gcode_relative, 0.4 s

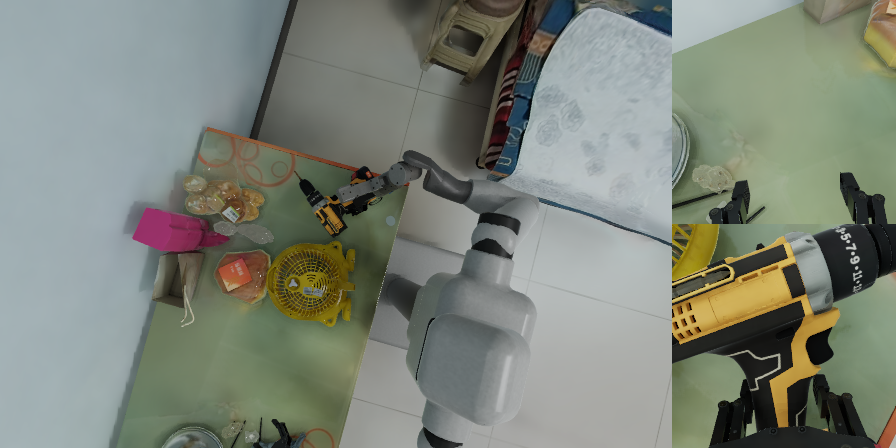R 326 -257 96, 52 39 -76, 59 -81 -1, 49. L 368 433 194, 76 -29 -57, -38 -92 -4, 72. Camera 315 -116 1396, 2 -6 -100, -96 -27 0

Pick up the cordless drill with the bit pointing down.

T1 G91 G1 X3.2 Y4.8 Z25.4 A12.7 B-10.1 C-3.7 S5.8
